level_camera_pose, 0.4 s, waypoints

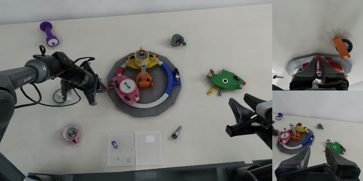R 248 472 192, -28 42 86, 95 2 30, 37. L -156 653 323, 38 92 11, -24 -2 97, 11. Camera 695, -4 90 43, 100 4 0
R562618298472542586595502530037 L461663331538592511476498597011

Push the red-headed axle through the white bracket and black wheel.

R562618298472542586595502530036 L461663332537592512474498596000
